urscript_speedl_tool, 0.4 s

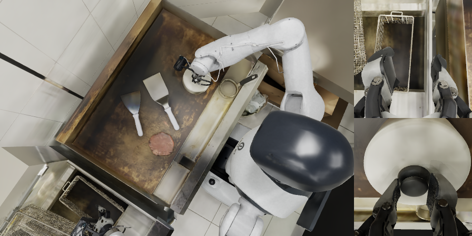R 112 1138 358, -4 100 3, 51 -1 86, 38. L -345 998 -277, -66 64 40, 52 0 85, 48. Camera 1209, 1 99 13, 100 -1 0

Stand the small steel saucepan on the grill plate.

speedl(in_tool([0.001, 0.000, 0.000, 0.00, 0.01, 0.00]), a=5) # right
rq_move(128) # right
speedl(in_tool([0.000, 0.000, 0.000, 0.00, 0.00, 0.00]), a=5) # left
rq_move(153) # left
